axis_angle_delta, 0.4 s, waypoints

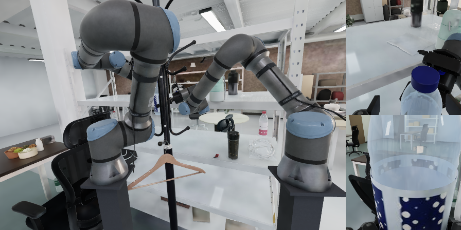R 444 245 432, -12 95 -30, 99 13 0, 70. L 440 265 575, 59 -66 -46, -75 -67 0, 87. Camera -565 -1 588, 97 14 -21, 13 -99 -7

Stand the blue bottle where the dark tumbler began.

right position: -0.5 -3.6 1.5; rotation: -0.01 -0.01 -1.00 3.9; gripper: 3.0
left position: 0.0 0.2 0.0; rotation: 0.29 0.73 0.61 0.4; gripper: 8.8
